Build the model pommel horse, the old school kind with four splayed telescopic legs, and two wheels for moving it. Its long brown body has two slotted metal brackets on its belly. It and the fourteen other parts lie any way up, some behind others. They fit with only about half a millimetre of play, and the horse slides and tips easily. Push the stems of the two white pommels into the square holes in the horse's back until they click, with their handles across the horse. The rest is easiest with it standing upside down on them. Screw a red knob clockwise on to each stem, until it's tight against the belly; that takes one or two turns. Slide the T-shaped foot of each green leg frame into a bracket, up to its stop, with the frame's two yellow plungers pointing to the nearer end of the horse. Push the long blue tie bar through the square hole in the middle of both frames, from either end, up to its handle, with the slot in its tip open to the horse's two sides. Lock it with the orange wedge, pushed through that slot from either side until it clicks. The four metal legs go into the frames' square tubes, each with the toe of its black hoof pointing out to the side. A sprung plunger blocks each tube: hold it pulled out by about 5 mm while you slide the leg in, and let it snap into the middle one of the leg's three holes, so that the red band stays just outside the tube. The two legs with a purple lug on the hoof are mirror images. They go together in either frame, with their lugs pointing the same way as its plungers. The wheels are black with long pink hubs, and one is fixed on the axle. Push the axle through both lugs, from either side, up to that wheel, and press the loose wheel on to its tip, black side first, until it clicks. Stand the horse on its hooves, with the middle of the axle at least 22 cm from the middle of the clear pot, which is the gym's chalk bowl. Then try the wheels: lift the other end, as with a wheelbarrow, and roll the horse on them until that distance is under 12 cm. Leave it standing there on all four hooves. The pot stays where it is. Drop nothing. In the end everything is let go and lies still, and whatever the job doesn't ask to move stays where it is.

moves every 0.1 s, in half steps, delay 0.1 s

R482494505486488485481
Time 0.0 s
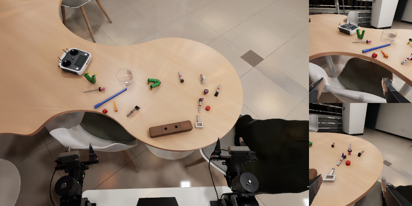C562 R577684304504508600600495496088 L416690301484518597599501516088

R464486510471476471481
R442480518459460457489
R430482525454450450500
R423492532453440449500
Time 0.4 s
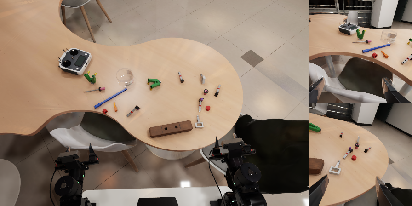C562 R569681308489533594595474520070 L416690301484518597599501516088

R422498536453436451500
R415510539456430455500
R413516540456426458500
R410532540459422465500
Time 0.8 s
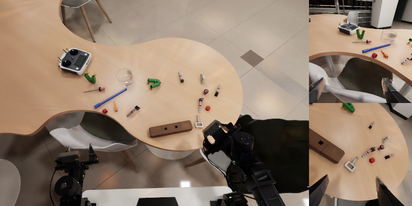C562 R556681316471561574572463559070 L416690301484518597599501516088

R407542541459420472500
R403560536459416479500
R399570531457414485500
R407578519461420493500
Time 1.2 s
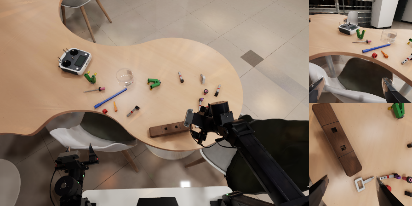C562 R537691327455585528521479596070 L416690301484518597599501516088

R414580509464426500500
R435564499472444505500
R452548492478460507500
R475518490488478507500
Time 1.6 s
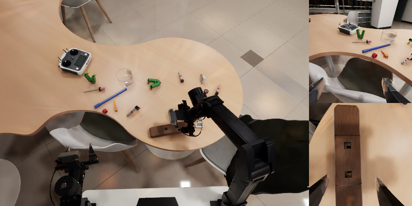C562 R524705330452587495485497599070 L416690301484518597599501516088

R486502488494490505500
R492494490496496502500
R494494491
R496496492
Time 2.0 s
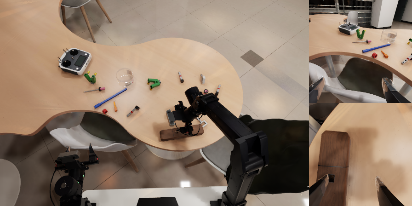C562 R523706330451587492481498598070 L416690301484518597599501516088

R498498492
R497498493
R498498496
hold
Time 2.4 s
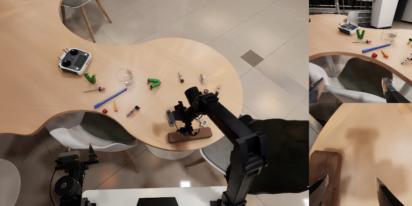C562 R523706329451587491481499598070 L416690301484518597599501516088

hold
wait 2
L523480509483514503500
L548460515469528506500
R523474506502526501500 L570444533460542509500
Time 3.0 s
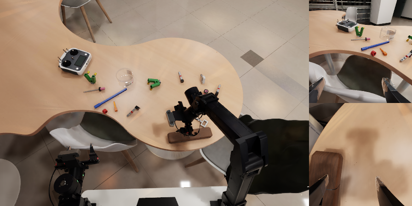C562 R523706329451586491481499598070 L420686302491527596600503509088

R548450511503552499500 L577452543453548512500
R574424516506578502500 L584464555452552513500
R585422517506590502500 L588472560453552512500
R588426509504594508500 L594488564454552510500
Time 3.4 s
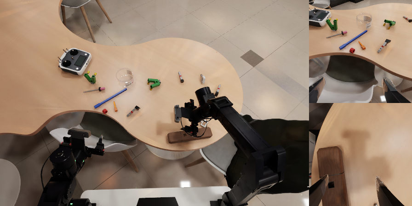C562 R534694329450585513520497598070 L435678313517555582597507476088

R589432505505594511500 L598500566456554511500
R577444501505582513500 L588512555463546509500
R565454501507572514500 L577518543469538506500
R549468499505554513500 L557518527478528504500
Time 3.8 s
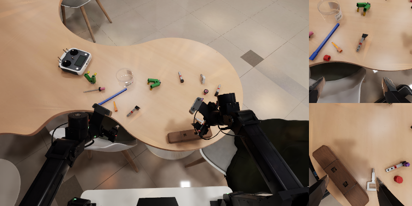C562 R546684328455581537561498579070 L450679324532573561587503451088

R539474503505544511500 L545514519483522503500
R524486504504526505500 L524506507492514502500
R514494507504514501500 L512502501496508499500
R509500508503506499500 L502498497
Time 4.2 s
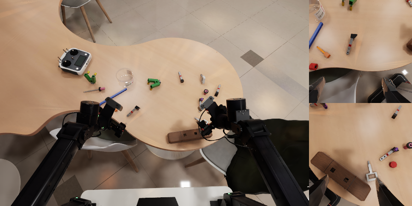C562 R551680327459578547577502564070 L458682328537578549580499441088

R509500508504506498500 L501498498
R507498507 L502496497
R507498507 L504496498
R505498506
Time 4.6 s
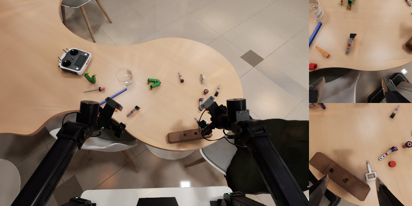C562 R552680328460578549578501563070 L458682328538579549580499440088

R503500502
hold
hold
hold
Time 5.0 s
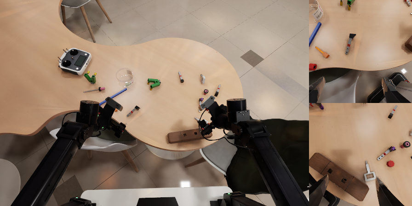C562 R552680328461578549578500562070 L458681328538579549580498440088

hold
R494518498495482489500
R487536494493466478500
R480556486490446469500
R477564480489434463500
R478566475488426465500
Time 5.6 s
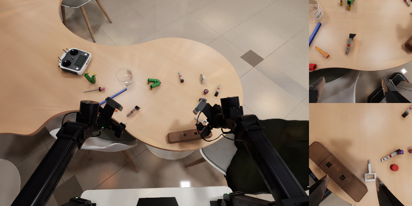C562 R549688327462586534558493581070 L458681328538579549580498440088

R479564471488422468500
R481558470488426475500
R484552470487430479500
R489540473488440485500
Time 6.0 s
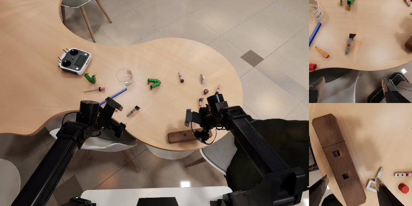C562 R545699323467594512516493599070 L458681328538579549580498440088

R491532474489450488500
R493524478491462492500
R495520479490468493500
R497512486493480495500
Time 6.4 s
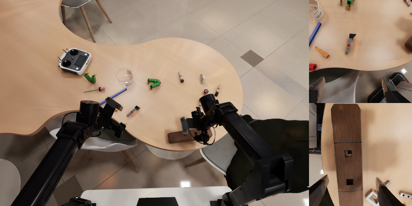C562 R544704320472596499490498599070 L458681328538579549580498440088

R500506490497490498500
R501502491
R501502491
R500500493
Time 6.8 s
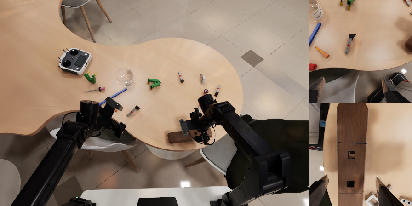C562 R544705320473596498487499599070 L458681328538579549580498440088

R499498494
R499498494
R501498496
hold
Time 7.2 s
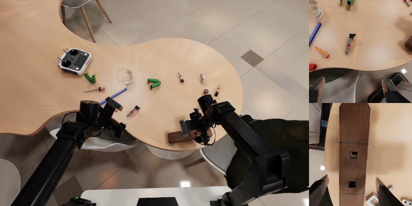C562 R544705319473596497486499599070 L458681328538579549580498440088

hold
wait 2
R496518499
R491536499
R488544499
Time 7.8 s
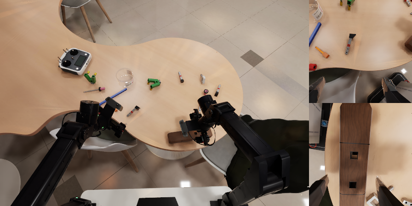C562 R543707319473596497485499599070 L458681328538579549580498440088

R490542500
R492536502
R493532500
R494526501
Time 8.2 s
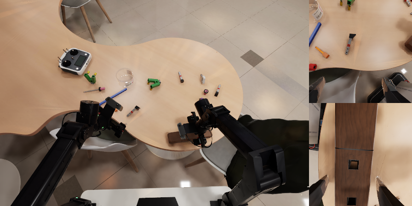C562 R542714318472596497485499599070 L458681328538579549580498440088

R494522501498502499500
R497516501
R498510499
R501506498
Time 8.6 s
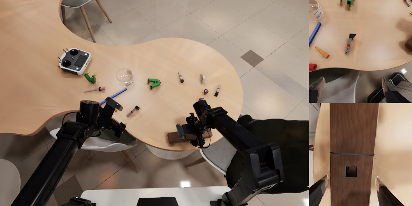C562 R541716319472596497485499599070 L458681328538579549580498440088

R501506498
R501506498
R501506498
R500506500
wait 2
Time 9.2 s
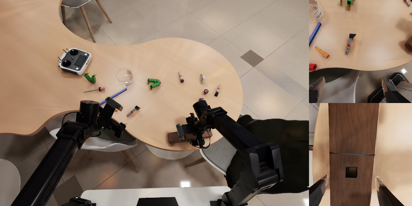C562 R541716319473596496486500599070 L458681328538579549580498440088

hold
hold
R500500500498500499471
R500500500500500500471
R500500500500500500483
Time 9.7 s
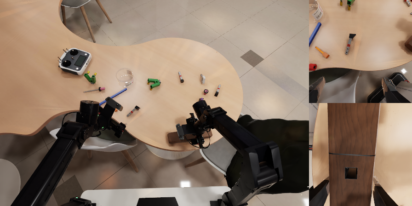C562 R541717319473596496486500599052 L458681328538579549580498440088

R500498500500500500490
R500498500500500500489
R500498500500500500489
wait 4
R505458486 L500500500500500500480
R511418473 L500500500500500500480
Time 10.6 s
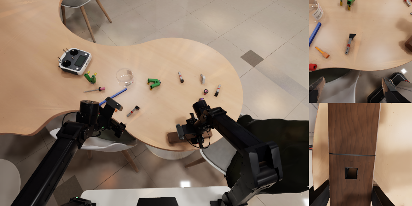C562 R542715318474596496486501599052 L458681328538579549580498440080

R475422522529496515490 L500500500500500500488
R437456575553494529490
R405470607571490538490
R396458613574488543490
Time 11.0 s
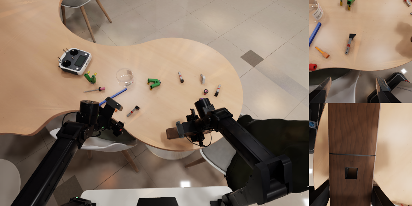C562 R537706323466593513484480597052 L458681328538579549580498440069

R396432603578486546490 L508462498495498489500
R399414591578486548490 L518422498490496479500
R405394568580484550490 L530386489486494467500
R409376552580484550490 L533380476478492461500
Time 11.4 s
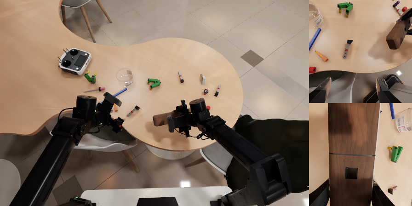C562 R518697340441564549489433574052 L461668328546575547580488441069

R419358527582482551490 L546386471466492450500
R427346508582480551490 L559396470456492444500
R443338478582480551490 L565420476452494443500
R454332457582480551490 L564434481452496446500
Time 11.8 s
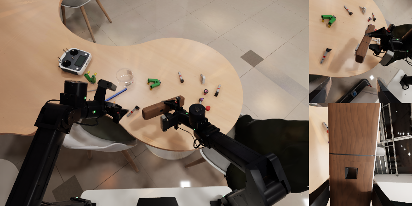C562 R506679342425526560502409542052 L469648325565566537574456449069

R471344439577482547490 L569452487447500447500
R487354431572484544490 L574458490442502443500
R500386437556488535490 L570492497441506448500
R507410447544490528490 L564518505447506454500
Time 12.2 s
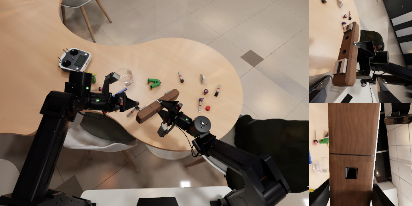C562 R500656331416480551525403502052 L483639324587547515549417474069

R509442470526496518490 L550532505459506467500
R506462485517500511490 L537528503471506475500
R505474493509502508490 L517510500486504485500
R506478495507502507490 L507500500493502493500
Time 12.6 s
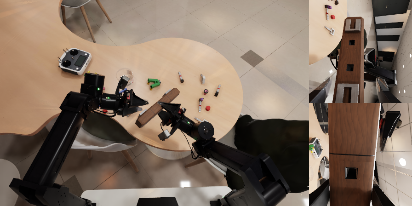C562 R500652328416472547530405495052 L490645325594535504535407491069

R508478498507502507490 L502496497
R508476498510502507490
R507482500508502506490
R504488501
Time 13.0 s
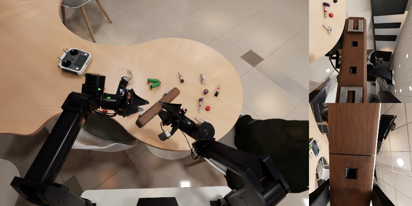C562 R500649327417468546532406492052 L490645325594534504534406492069

R502494501
hold
hold
hold
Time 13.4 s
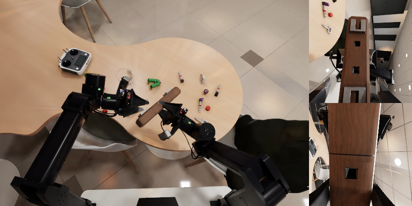C562 R501649327418467546533406491052 L491645325594533504534406492069

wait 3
L520506499
L540512498
L543516500500498500500
L534514506
L524508507
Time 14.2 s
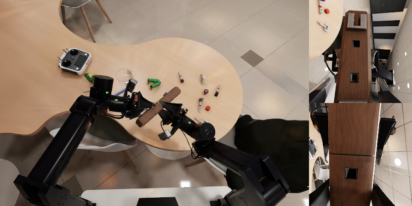C562 R501649327418467546533406491052 L497647323595532502532406493069

L519506508
L510506507
L503504507
L498504506
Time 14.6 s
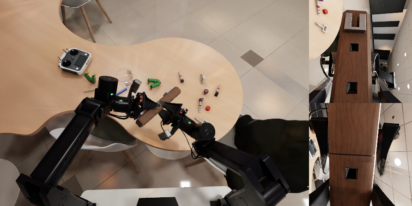C562 R501649327418467546533406491052 L501648324595532502532406493069

L498504506
L498504506
L498504506
L498502506
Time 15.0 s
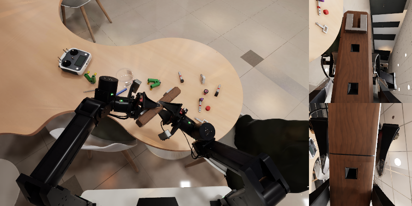C562 R501649327418467546533406491052 L501648324594533503533406493069

hold
hold
hold
L500500500501498498472
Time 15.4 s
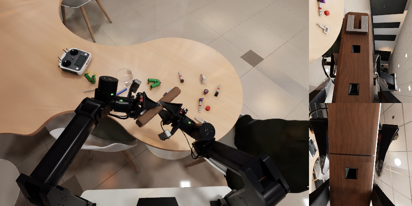C562 R501649327418467546533406491052 L500648324594533504533406493069

L500500500501498498472
L500500500500500500484
L500500500500500500489
L500500500500500500489
